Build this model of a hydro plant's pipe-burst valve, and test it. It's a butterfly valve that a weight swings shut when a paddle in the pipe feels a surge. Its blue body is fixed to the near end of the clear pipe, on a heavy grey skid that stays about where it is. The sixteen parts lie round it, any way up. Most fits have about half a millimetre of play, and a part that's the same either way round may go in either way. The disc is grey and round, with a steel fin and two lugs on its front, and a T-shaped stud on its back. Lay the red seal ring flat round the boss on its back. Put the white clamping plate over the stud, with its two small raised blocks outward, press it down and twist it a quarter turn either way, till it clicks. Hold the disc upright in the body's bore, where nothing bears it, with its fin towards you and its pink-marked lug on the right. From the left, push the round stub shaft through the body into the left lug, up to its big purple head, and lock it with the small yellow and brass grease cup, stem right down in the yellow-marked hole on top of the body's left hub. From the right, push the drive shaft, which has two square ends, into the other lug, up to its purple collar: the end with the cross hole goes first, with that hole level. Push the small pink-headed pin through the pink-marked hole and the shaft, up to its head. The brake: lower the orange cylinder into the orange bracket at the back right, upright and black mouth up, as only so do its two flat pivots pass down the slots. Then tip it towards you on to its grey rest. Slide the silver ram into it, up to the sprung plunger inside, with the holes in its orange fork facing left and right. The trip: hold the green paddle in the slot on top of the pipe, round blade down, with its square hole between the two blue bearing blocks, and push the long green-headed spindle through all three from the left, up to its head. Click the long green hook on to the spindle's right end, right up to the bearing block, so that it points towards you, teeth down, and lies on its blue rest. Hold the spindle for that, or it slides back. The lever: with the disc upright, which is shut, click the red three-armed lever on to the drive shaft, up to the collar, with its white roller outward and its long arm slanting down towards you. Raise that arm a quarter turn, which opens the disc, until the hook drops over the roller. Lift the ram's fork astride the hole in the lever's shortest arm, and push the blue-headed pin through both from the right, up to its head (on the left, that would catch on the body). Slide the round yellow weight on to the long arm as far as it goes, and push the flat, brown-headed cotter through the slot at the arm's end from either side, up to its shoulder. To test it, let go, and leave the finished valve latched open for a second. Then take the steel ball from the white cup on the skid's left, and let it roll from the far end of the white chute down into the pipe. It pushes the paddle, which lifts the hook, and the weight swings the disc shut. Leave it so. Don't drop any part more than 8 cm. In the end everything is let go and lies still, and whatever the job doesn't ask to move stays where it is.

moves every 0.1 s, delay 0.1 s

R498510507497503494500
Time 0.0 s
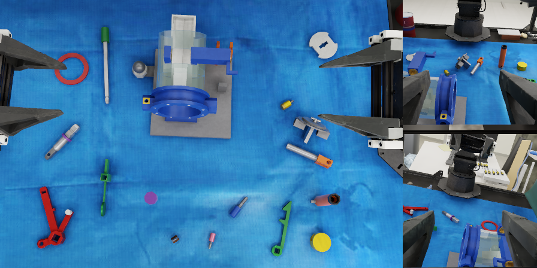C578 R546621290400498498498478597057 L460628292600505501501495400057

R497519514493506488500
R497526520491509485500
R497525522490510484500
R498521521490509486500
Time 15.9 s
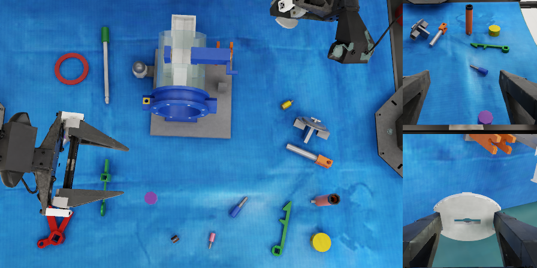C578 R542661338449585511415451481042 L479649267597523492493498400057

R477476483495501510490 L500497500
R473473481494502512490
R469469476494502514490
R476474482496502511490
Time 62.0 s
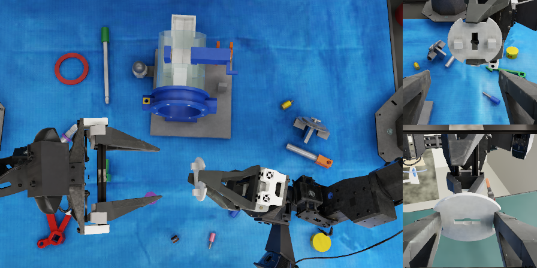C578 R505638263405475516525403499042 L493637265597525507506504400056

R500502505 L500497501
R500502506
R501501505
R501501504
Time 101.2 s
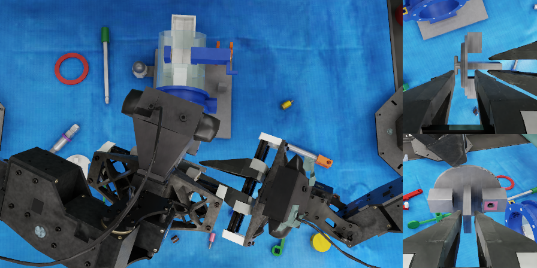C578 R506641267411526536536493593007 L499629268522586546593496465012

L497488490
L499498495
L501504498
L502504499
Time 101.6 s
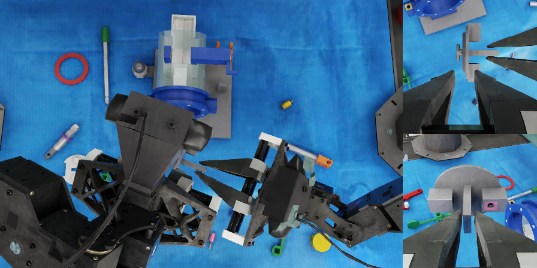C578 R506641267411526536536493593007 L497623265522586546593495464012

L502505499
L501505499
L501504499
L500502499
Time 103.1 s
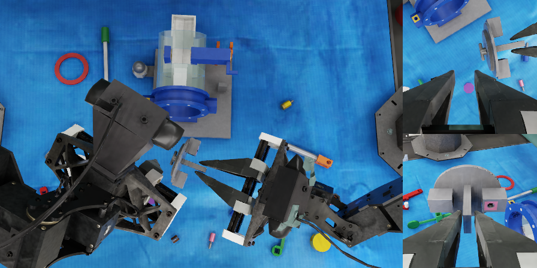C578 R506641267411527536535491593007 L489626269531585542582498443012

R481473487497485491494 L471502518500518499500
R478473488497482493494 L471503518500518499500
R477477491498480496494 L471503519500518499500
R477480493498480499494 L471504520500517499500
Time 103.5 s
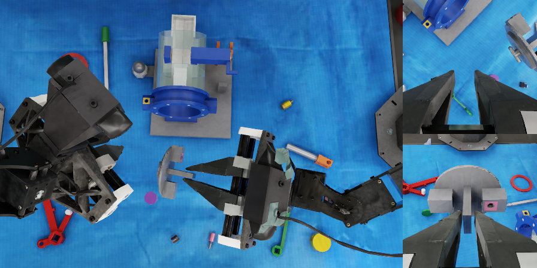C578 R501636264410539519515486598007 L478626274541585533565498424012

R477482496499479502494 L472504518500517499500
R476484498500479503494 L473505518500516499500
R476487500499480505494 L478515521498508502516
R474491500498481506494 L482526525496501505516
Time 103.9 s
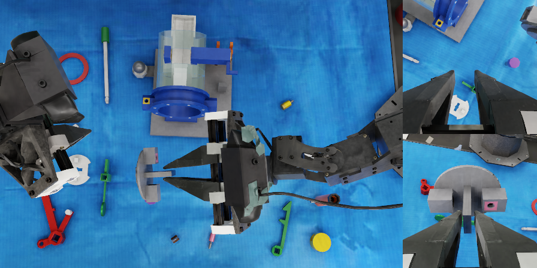C578 R494632264408539497490484598007 L468627280549584524547498412015

R480497499498486504494 L488524520497498505510
R482500496496490504494 L489524520496497506500
R482502492495491504494 L488527521496497507500
R480503489494491504494 L486531527496496507500
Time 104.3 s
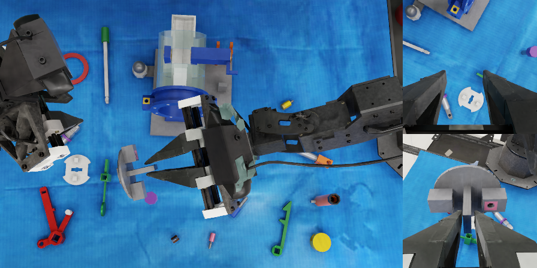C578 R488632265408535481474483595007 L463635287543588521547498412027

R484500494494494503494 L490523519496497505500
R483500490492494504494 L490523518496497505500
R481500485491492505494 L487527521496497506500
R478502481489490506494 L485532526495496507500
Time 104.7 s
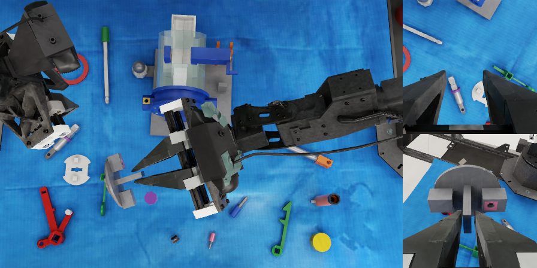C578 R484634262409531471466487593007 L459643294537591519549498413027

R483500486491493504494 L490523519496496505500
R485497485490494505494 L490523518496496505500
R485496483489493506494 L487527520496497506500
R484496479488492507494 L484532526495496507500
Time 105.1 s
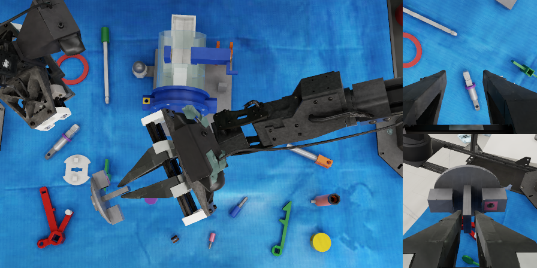C578 R480636258411525462459493591007 L455649300532593517550498414027

R488495485491494505494 L489523519496496505500
R489494486490495506494 L489525518496496506500
R489493485489494507494 L488528520495496507500
R489492482487493508494 L484533525495495508500
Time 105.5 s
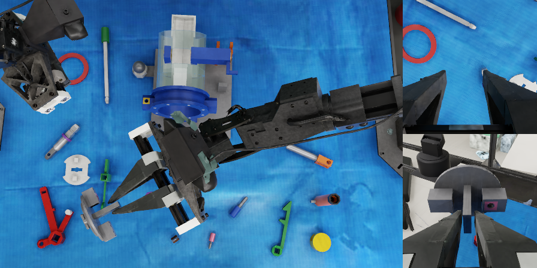C578 R476637252414516452451500587007 L450658309525596514552499415027

R491491487490495506494 L488525518496495506500
R492491487490495507494 L489525517495496505500
R492489486489495508494 L487529519495497506500
R492489483488494509494 L483533525494495507500
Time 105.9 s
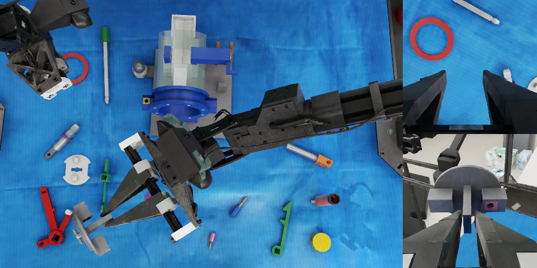C578 R475636248416507446446505584007 L446665315518598512554500416027

R494490487490495507494 L488524518495495505500
R495490488490495508494 L488524517495495505500
R496488487489495509494 L486528519495496506500
R496487485488495510494 L483533524495495508500
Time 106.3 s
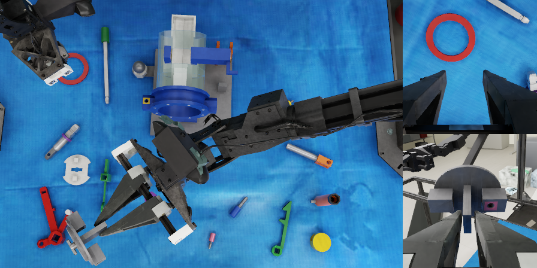C578 R473635245420493440440510579007 L441674323511599508556500417027

R497488488490496508494 L487524517496495506500
R499487488489496510494 L487524516496496505500
R499485490486495513494 L485527519495497506500
R500487491488496511494 L487524517496496505500
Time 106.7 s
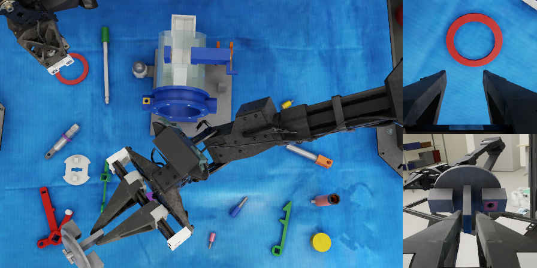C578 R472634242424479438435513575007 L437682330503600504558501418027

R501486494487497512494 L492514510497496502500
R502484496485497515494 L498506503
R504485499483497518494 L500503501
R506485503483498519494 L500502501
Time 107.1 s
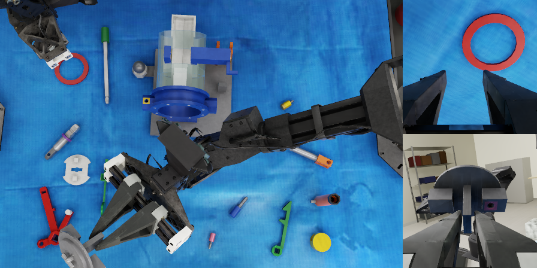C578 R473631241431461440430514570007 L434686333500600502559502419027

R509486508484501520494 L500502501
R510487511484502520494 L500502500
R512489514485503520494
R513491516485505520494
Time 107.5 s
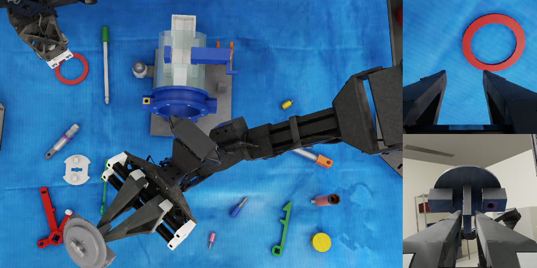C578 R475629244440440447428512568007 L434687333500600501559501420027

R515493520486506520494
R516495521487508520494
R518498523488509519494
R513497515492506513494
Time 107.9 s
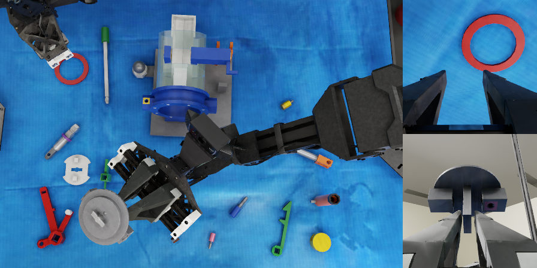C578 R481628252454419464432506573007 L434687333500600501560500420027

R506498507496503507494
R502496501498502503494
R501497500498501502494
R500498500
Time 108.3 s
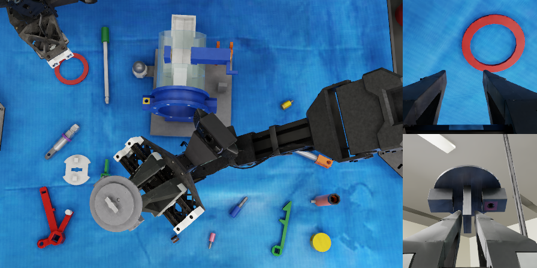C578 R483628255459414468434504575007 L434687333500600501560500420027

R500497500
R501497499
R501499499
hold
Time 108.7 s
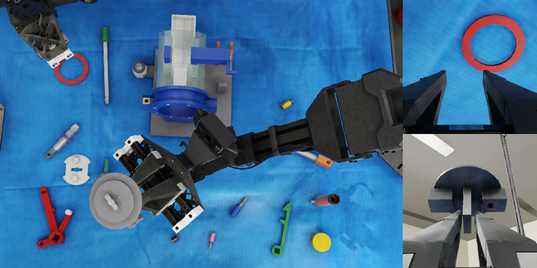C578 R483627256460414470434504575007 L434687333500600501560500420027

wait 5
R495496506497496503494 L500500500500499501500
R491493512494493505494 L499501499
R489493516493493505494 L499501499500498501500
R492495515496497503494
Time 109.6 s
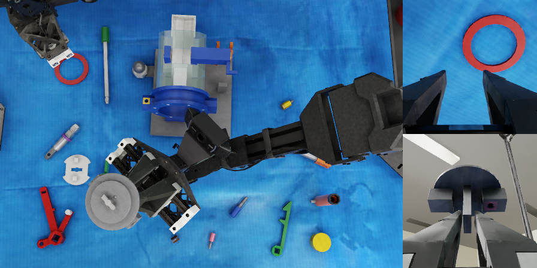C578 R481626256465411472429505571007 L434687334500600501561501421027

R493495515497497503494
R494495514496497503494
R493496514496497503494
R494496513497497503494
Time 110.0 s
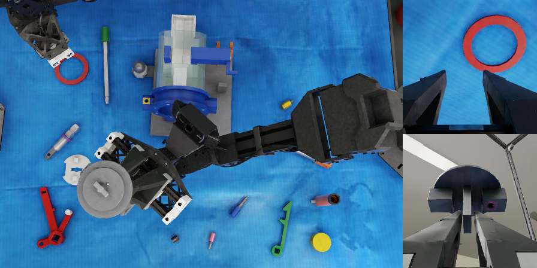C578 R479624259470408474426506567007 L434687334500600501562501422027

R494496513497497502494
R494495513497498503494
R494495512497498503494
R496497511
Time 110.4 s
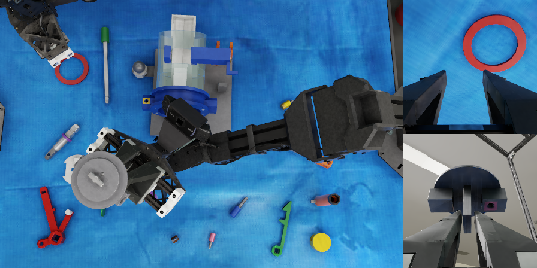C578 R478623261473406477423506564007 L434687334499600501562501422027

R497498508
R498498508
R498499506
R499498506
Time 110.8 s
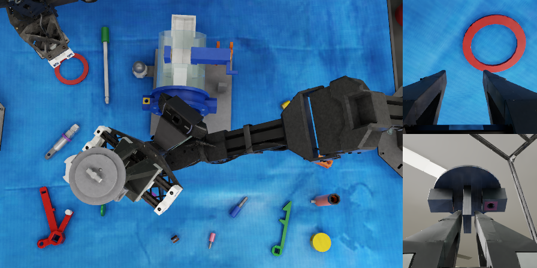C578 R477623262475406478422506563007 L434687333499600501562501422027

R498498506
R499498506
R500498504
hold
hold
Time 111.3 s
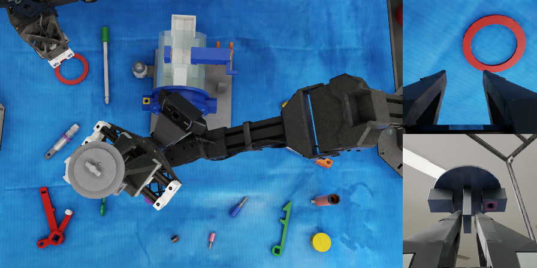C578 R477623264475406478423506563007 L434687333499600501562501422027

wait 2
L500511500
L500520500
L500524500500499499500
L500516499
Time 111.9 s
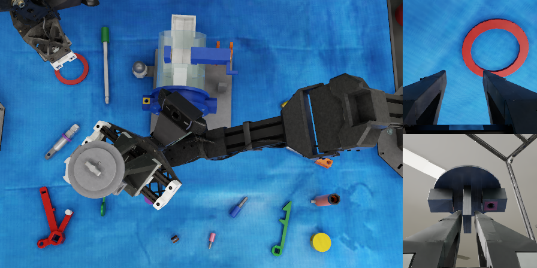C578 R477623264475406478423506563007 L434690334499600501562501422027

L500513500
L499513500
L499513500
L499511500
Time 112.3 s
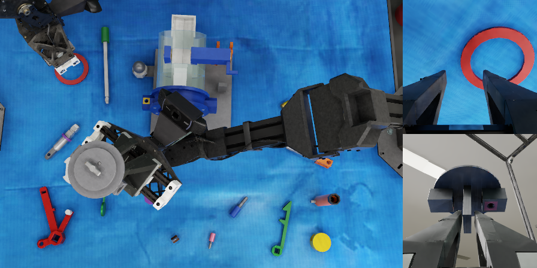C578 R477623264475406478423506563007 L434696334500600501562501422027

L499508500
L499507500
L499508500
L498507500
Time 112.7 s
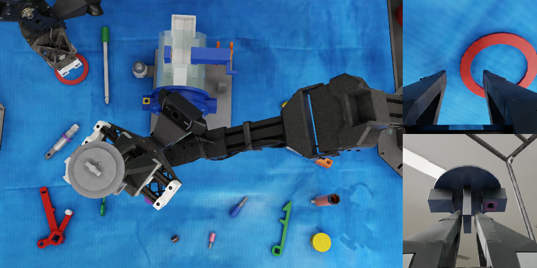C578 R477623264475406478423506563007 L435699334500600501562501422027

L499505499
L499505500
L499504500
L499502500
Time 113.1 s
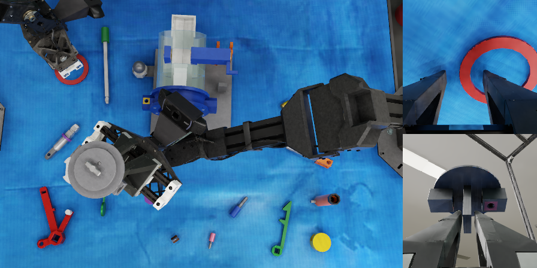C578 R477623264475406478423506563007 L435701334500600501562501422027

L498502500
L499502500
L499502500
L499502500
L499502500
L499502500
L499502500
L499502500
L499502500
L499502500
L499502500
L499502500500499500474
L499502500500500500473
L497502500500500500485
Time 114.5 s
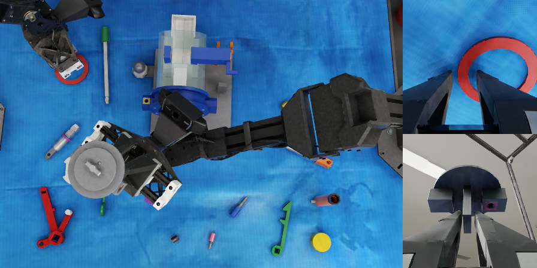C578 R477623264475406478423506563007 L435701333500600501562500422012

L497502500500500501492
L498502501500499500492
L497501501500500500492
L497502501
L497502501
L497502501
L497502501
L497502501
L497502501
L497502501
L497502501
L497502501
L497502501
L497502501
L497502500
L497502501
L497487501
L498472501
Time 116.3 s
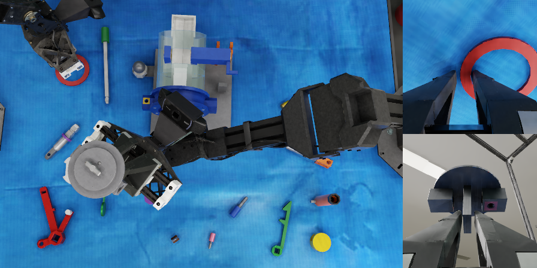C578 R477623264475406478423506563007 L435701333500600501562500422009

L505452500
L513440501
L516435494500501498492
L516434488499501497492
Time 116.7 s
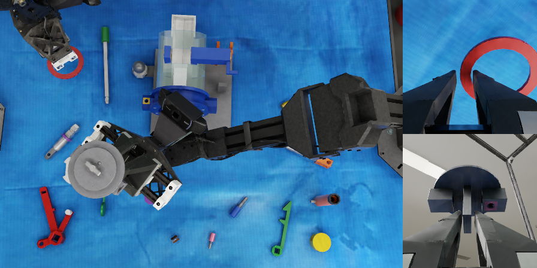C578 R477623264475406478423506563007 L436686332499600500562501422009

L515435481497501496492
L514437475495500496492
L515440468493500496492
L515442464492501495492
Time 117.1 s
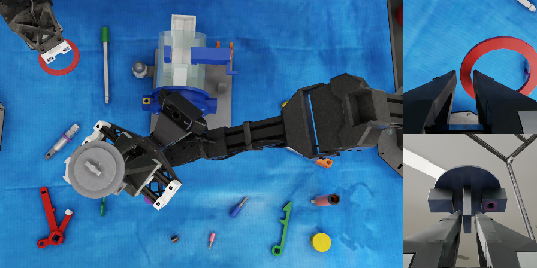C578 R477623264475406478423506563007 L440665325501600495562495422009

L516446458490503495492
L516449455489503495492
L517451453489504496492
L518451453489506497492
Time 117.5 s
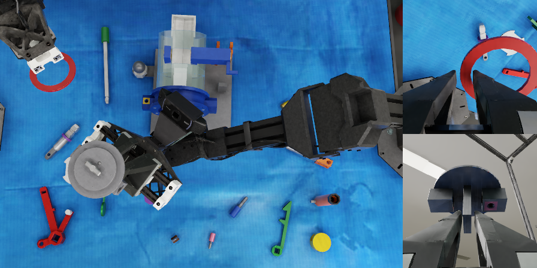C578 R477623264475406478423506563007 L445648310504598482560483422009

L519449456491509498492
L520448458494510498492
L525447466500511499492
L528445472505512499492
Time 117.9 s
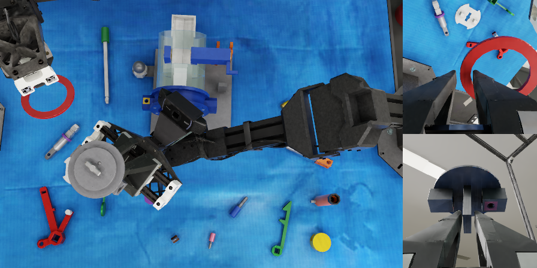C578 R477623264475406478423506563007 L451631295503596474552476418009

L534446479512511498492
L538448484516510497492
L535459480516507495492
L530470476515505494492
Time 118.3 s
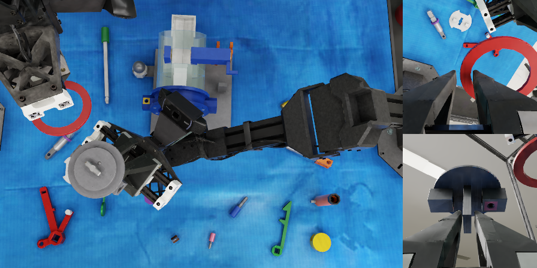C578 R477623264475406478423506563007 L463614288501599487541488410009

L526476475513503493492
L517486474509502494492
L509494476505501495492
L504498479503501496492
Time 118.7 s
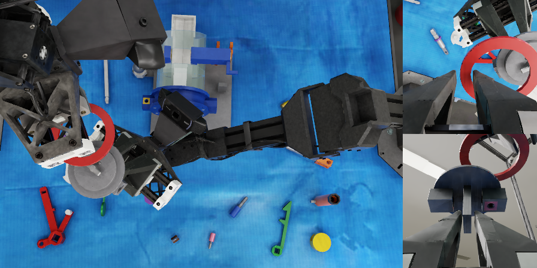C578 R477623264475406478423506563007 L471608280506600500537498407009

L503499482502501497492
L503498486502500497492
L502497490
L502499495
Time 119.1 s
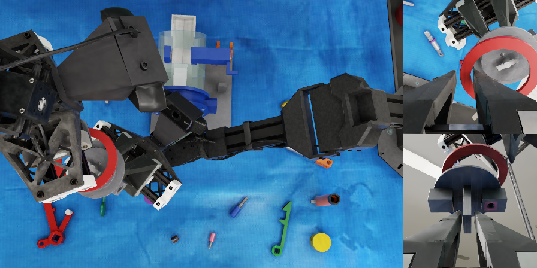C578 R477623264475406478423506563007 L472609272507600504536501407009

L502502498
L501504499
L500505499
L500503500
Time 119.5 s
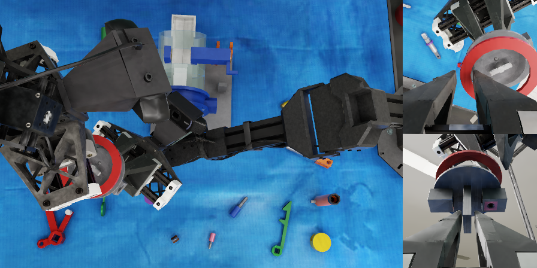C578 R477623264475406478423506563007 L473611271508600504537501407009

L499501501
L498498501
L498496501
L497494501
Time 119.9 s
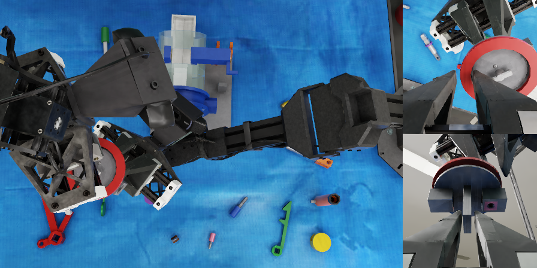C578 R477623264475406478423506563007 L474613271507600505536502407009

L497493501
L498493501
L498493501
L498495501
